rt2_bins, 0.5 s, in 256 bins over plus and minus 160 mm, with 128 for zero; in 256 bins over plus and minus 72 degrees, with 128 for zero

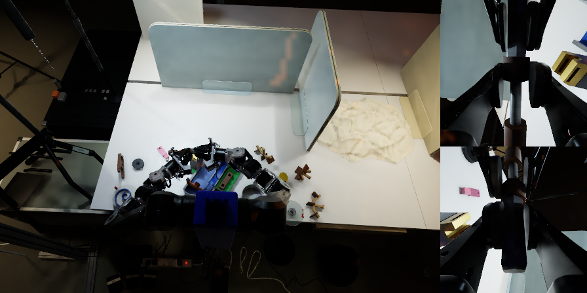R 339 99 243, 22 94 -25, 37 16 92, 20. L 334 135 238, 81 -54 -23, -37 -16 -92, 26. Camera -200 -13 1278, 48 1 -88, 4 -100 1

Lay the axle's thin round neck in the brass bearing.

0 127 127 128 128 128 128 245 128 129 128 128 128 128 137
